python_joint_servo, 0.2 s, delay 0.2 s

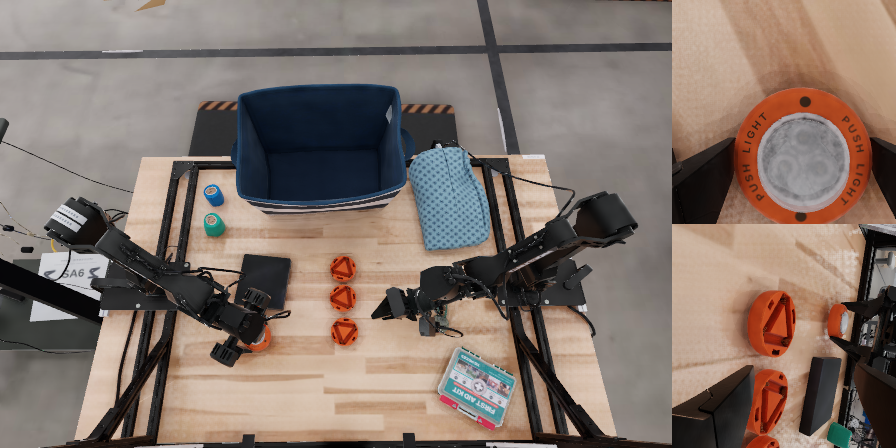R joints 16 85 27 26 1 -90, -99 -91 97, -22 82 -53, -13 51 85, 53. L joints -28 83 32 -16 -1 -1, -131 211 26, -17 -35 -92, -89 45 -1, 67. Camera -301 9 1037, 42 0 -91, -1 -100 -1
right.servo_j([0.285, 1.487, 0.475, 0.460, 0.009, -1.565])
right.gripper.move(0.053)
left.servo_j([-0.493, 1.448, 0.561, -0.276, -0.011, -0.020])
left.gripper.move(0.067)

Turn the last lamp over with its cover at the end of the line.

right.servo_j([0.231, 1.673, 0.535, 0.795, 0.000, -1.582])
right.gripper.move(0.054)
left.servo_j([-0.429, 1.418, 0.837, -0.590, -0.076, -0.177])
left.gripper.move(0.057)
